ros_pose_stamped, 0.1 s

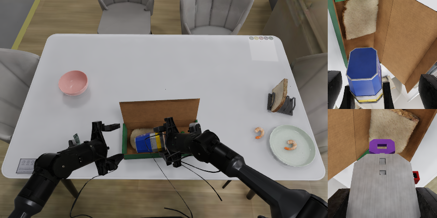R 278 -2 180, 36 52 -77, -84 -18 -51, 62. L 258 132 227, 53 -49 -68, 81 9 57, 79. Camera -3 -5 896, 49 -1 -87, -1 -100 1
right_pose: {position: {x: 0.2781, y: -0.0018, z: 0.1799}, orientation: {x: -0.767, y: 0.546, z: 0.003, w: 0.338}}
right_gripper: {position: 0.0621}
left_pose: {position: {x: 0.2579, y: 0.1319, z: 0.2271}, orientation: {x: 0.675, y: 0.622, z: 0.032, w: 0.396}}
left_gripper: {position: 0.0794}

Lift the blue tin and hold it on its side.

right_pose: {position: {x: 0.3005, y: 0.0328, z: 0.1979}, orientation: {x: -0.742, y: 0.545, z: -0.014, w: 0.392}}
right_gripper: {position: 0.0511}
left_pose: {position: {x: 0.2596, y: 0.1320, z: 0.2320}, orientation: {x: 0.675, y: 0.616, z: 0.041, w: 0.404}}
left_gripper: {position: 0.0799}
